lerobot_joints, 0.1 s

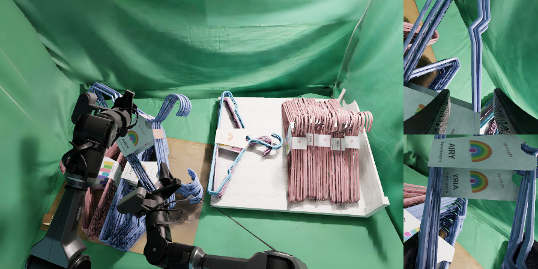R joints 77 130 -108 -90 61 71, 301 203 242, 96 25 -15, 29 -81 50, 78. L joints -17 91 -106 23 67 -80, 427 267 361, 73 14 -67, 65 -46 61, 39. Camera 2 3 910, 54 8 -84, 3 -100 -8
{"right_j1.pos": 77.3, "right_j2.pos": 129.8, "right_j3.pos": -108.3, "right_j4.pos": -89.8, "right_j5.pos": 60.6, "right_j6.pos": 71.0, "right_grip.pos": 78, "left_j1.pos": -17.3, "left_j2.pos": 90.9, "left_j3.pos": -105.7, "left_j4.pos": 22.5, "left_j5.pos": 66.7, "left_j6.pos": -80.1, "left_grip.pos": 39}

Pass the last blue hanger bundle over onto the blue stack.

{"right_j1.pos": 77.3, "right_j2.pos": 129.9, "right_j3.pos": -108.4, "right_j4.pos": -89.7, "right_j5.pos": 61.1, "right_j6.pos": 71.0, "right_grip.pos": 37, "left_j1.pos": -16.3, "left_j2.pos": 93.1, "left_j3.pos": -104.2, "left_j4.pos": 23.1, "left_j5.pos": 63.2, "left_j6.pos": -81.0, "left_grip.pos": 40}
